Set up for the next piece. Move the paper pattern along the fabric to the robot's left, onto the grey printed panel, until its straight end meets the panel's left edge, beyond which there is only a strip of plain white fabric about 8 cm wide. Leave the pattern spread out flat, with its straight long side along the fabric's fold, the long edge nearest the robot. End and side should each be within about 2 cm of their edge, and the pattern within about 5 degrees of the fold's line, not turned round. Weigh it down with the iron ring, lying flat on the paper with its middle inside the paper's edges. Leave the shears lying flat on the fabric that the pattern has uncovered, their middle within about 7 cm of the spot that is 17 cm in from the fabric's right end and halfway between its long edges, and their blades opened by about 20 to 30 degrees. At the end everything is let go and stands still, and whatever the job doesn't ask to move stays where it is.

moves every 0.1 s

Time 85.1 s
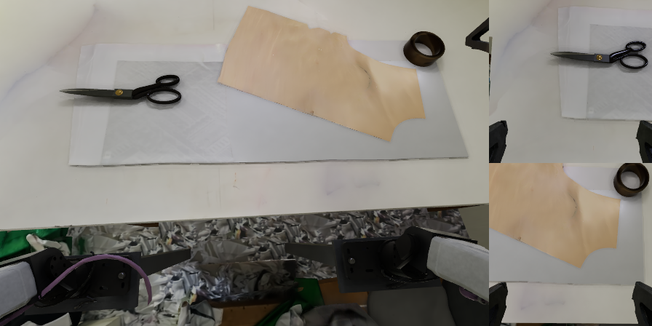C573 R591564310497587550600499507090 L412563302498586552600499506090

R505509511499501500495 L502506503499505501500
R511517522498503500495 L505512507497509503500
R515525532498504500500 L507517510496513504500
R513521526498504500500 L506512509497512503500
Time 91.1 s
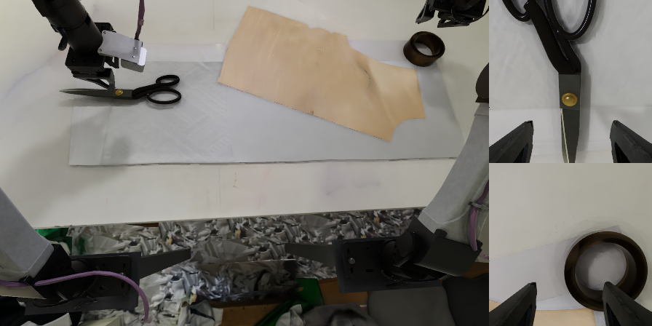C573 R622619377508594532597500476047 L435620334499600498499498400053

R500496501
R500497501
R500497501
R500497501
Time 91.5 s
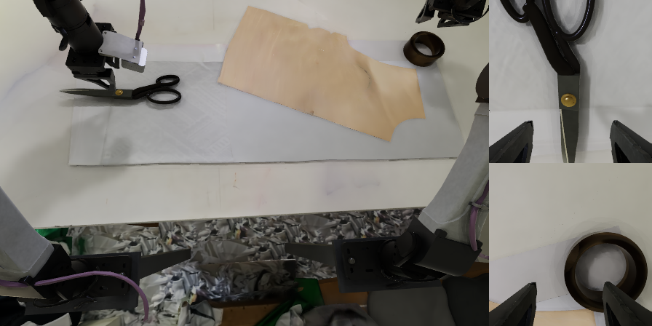C573 R622619377508594533597500476047 L435620334499600498499498400053

R500497501
R500497500
R500497500
R500497500
R500497500
R500497500
R500497500
R500497500
R500497500
R500497500
R500497500
R500512500 L500513502
R500524500 L501524502
R500531500 L501530501500501500500
R501531504 L501533498
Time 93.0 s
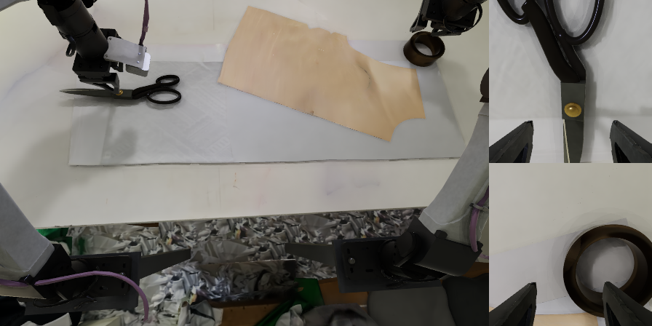C573 R621626375507595531597500476047 L435626335500600498499498400053

R502525507503500499500 L501528499
R503520507503500499500 L501523500
R502514506 L501516499
R502512505 L501515498
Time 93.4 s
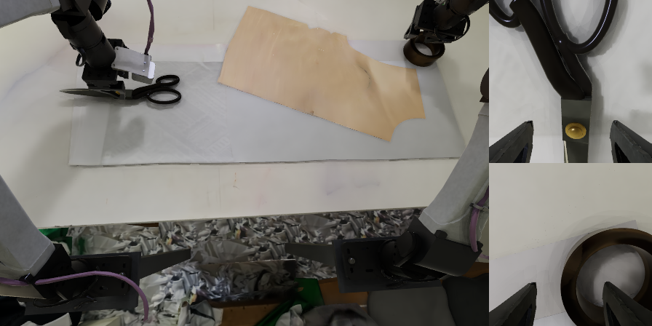C573 R622631376508594533597500476047 L436632336500600499499499400053

R501513504 L500513497
R500517501 L500514496
R500518500 L500514495
R500519500 L500514494
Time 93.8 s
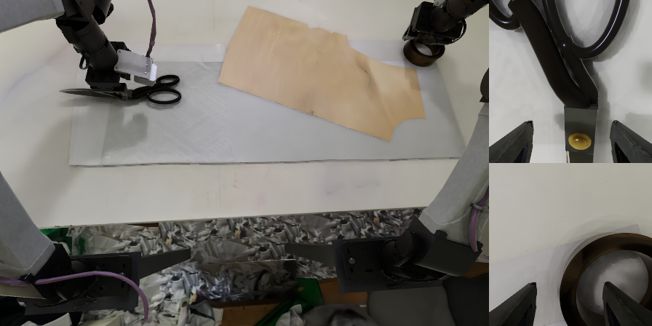C573 R622633377508594534597500476047 L436634336500600500499500400053

R500518501 L500514494
R500517500 L500512494
R500517499 L500509494
R499516498 L500507494
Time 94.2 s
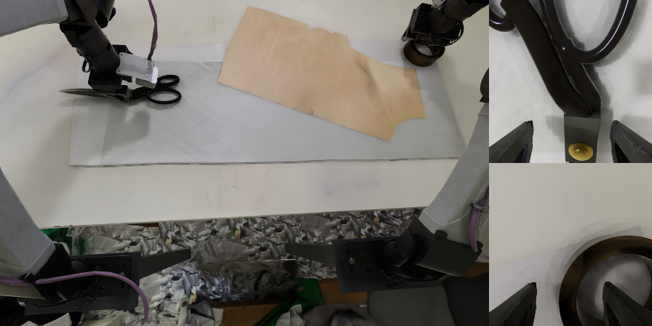C573 R622634377509593535597500476047 L436636336500600500499500400053

R499514499 L500506493
R500514499 L500506493
R499514498 L500506493
R499514498 L500504494
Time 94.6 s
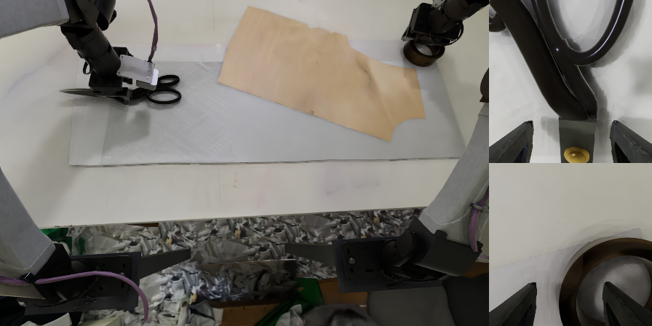C573 R622634377509593535597500476047 L436637335500600499499499400053

R499514498 L500502496
R499513497 L500501498
R499512498
R499509498
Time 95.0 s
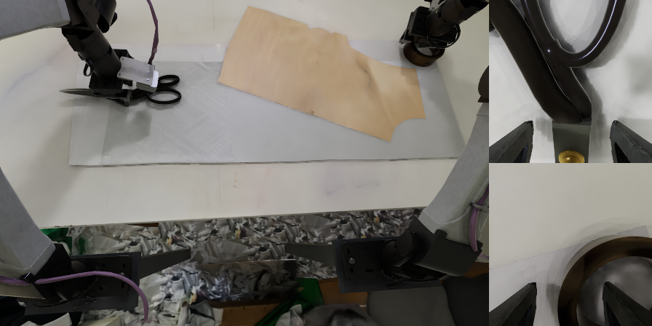C573 R622636377508594534597500476047 L436638335499600498499498400053

R500504499
hold
R500498500
R500498500
R500498500
R500498500
R500498500
R500498500
R500498500
R500498500
R500498500
R500498500
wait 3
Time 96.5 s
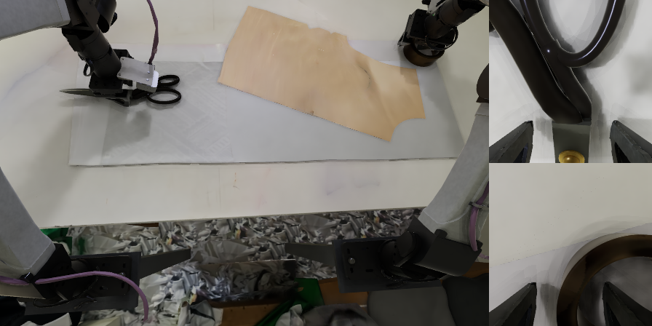C573 R622637377508594533597500476047 L436638335499600498498498400053

R500498500500500500460 L500499500500500500460
R500498500500500500460 L500500500500500500460
R500498500500500500474 L500500500500500500466
R500499500500500500485 L500500500500500500477
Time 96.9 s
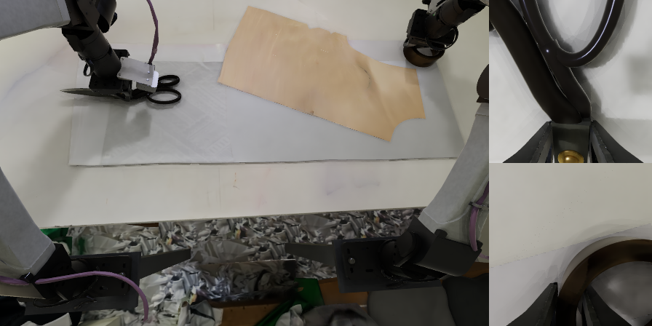C573 R622637377508594533597500476016 L436638334499600498498498400024

R500498500500500500485 L500499500500500500477
R500498500500500500485 L500499500500500500477
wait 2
R500477500 L501478500
R500455500 L501456500
R500443499501497499490 L510449491
